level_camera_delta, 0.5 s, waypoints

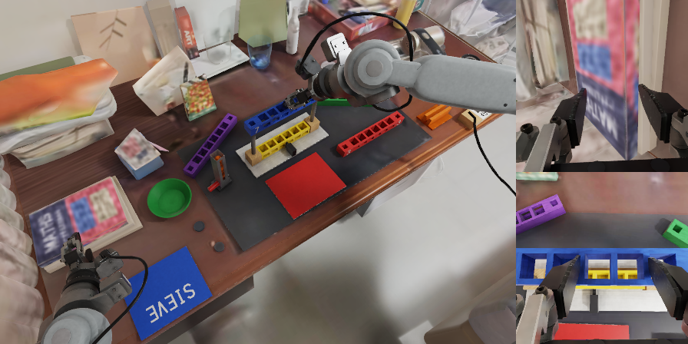R 88 641 604, -33 81 49, 83 0 56, 62. L -412 736 256, -46 54 71, 28 84 -46, 46. Camera 814, -1 86 52, 100 1 0

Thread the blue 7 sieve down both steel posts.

R501523499500500500459 L500500500500500500499
